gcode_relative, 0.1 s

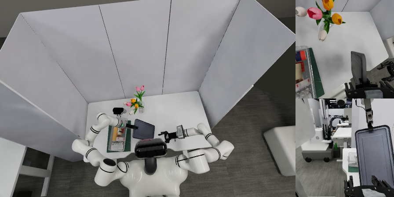R 230 -95 238, 3 91 -42, 100 -3 1, 54. L 306 102 333, 7 -50 -87, -33 -83 45, 9. Camera -110 15 1469, 50 -3 -86, -11 -99 -2

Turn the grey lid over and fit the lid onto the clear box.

T1 G91 G1 X-0.3 Y1.0 Z-0.1 A0.0 B0.0 C0.0 S60.6
T2 G91 G1 X-1.9 Y23.2 Z-1.1 A-1.4 B-4.8 C-4.8 S0.0
